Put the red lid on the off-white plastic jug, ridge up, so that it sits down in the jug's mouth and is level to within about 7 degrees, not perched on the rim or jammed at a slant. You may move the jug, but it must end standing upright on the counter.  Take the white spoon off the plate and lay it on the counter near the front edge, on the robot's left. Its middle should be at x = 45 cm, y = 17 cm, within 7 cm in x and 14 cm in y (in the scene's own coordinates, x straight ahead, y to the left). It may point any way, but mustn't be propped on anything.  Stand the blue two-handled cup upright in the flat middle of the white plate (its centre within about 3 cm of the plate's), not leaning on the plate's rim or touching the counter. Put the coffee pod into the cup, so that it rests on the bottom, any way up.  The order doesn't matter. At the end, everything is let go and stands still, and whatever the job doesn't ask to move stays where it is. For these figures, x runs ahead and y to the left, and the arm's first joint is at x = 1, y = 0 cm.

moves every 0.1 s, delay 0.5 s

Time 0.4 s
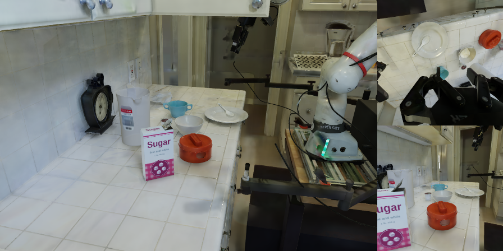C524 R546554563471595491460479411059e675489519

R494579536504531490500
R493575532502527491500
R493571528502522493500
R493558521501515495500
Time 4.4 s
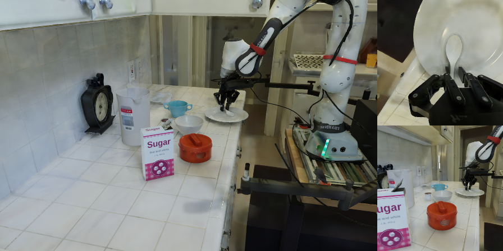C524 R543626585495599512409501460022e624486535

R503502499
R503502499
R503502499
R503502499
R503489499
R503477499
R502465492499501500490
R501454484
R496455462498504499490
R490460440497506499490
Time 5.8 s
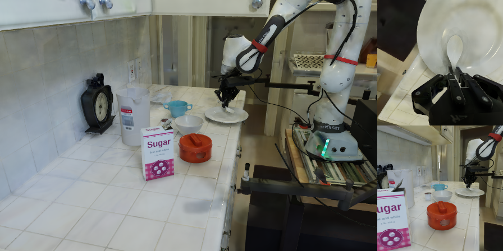C524 R543620585495599514408501460013e628485532

R490494412495510499490
R490494413495510498490
R490496414495510498490
R487498414496510498490
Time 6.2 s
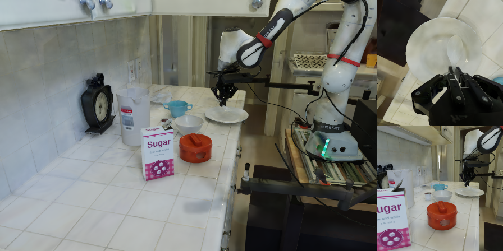C524 R537614565496599513406500466013e633483525

R486507423496509498490
R486516432495508497490
R489525453496506497490
R490531471496504497490
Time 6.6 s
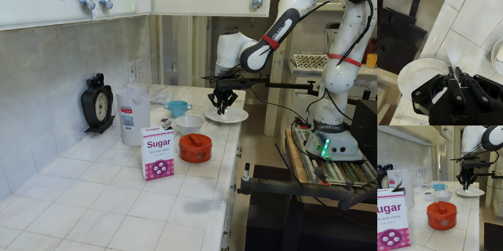C524 R533614539496599511403499474013e633483521

R491529486497502498490
R491525492
R491517495
R491511497
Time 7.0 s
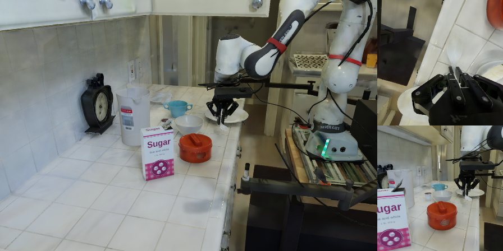C524 R531617517497600509402499482013e630484519

R491505499
R492500499
R493497499
R493497499
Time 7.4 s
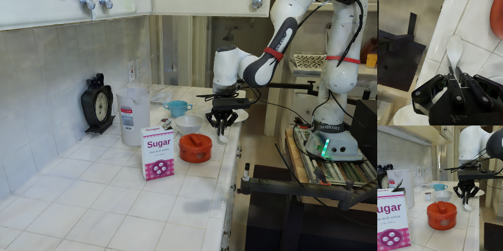C524 R531626512499600507401500485013e622486521

R494497499
R494497499
R495498499
R496498499
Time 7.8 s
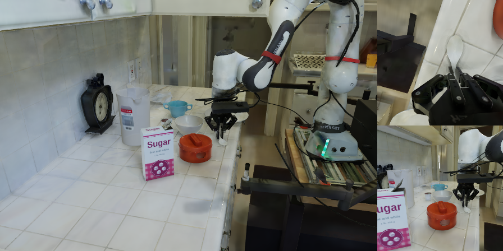C524 R530629512500600506401501485013e618487523

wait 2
R502500499
R503500500
R503499500
R502499501
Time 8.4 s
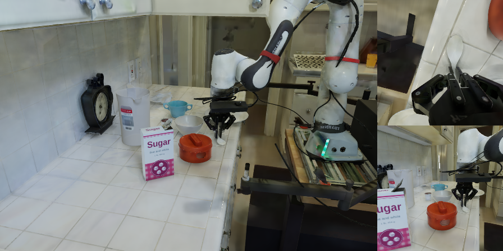C524 R528629512499600506401500485013e617487523

R502499501
hold
hold
hold
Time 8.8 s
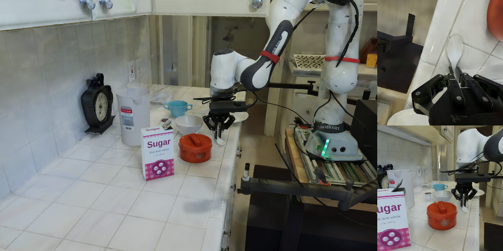C524 R528629511499600506401500485013e617487523

hold
R500499500501500500514
R500499500501500500513
R500499500500500500513
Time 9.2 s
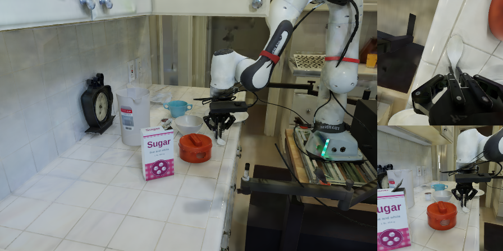C524 R529629512500600506401501485013e617487523

R500499500500500501505
hold
hold
hold
hold
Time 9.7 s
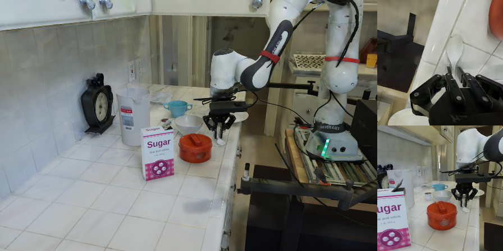C524 R529629512500600506401501485023e617487523

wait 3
R501488500
R501476500
R501459505500495499500
R502445509500490498500
R495441521502478496500
R489442533503468495500
R476453544503461494500
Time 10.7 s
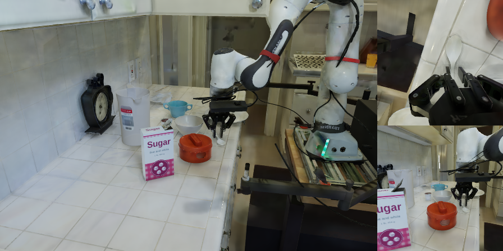C524 R528628512499600507401500485026e619487522

R465465552503457493500
R453479557505457492500
R445489560506457492500
R438498559506459493500
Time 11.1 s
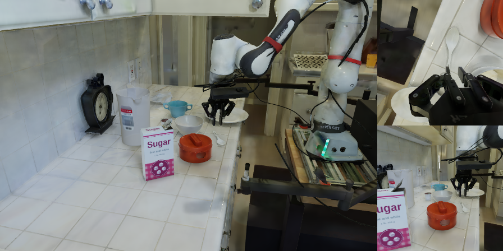C524 R527613517498599510404501472026e627484520

R433504558506460493500
R431509558506462494500
R429511558506463495500
R432518553505466496500
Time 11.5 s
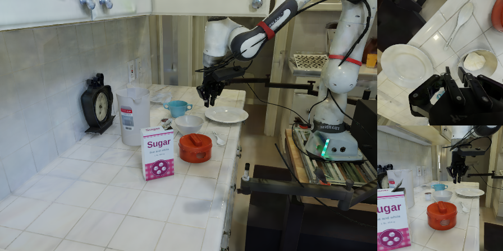C524 R518600532496599516423507437026e629484522

R435524548504468498500
R449531535503476499500
R462536524501483499500
R475534512500490499500
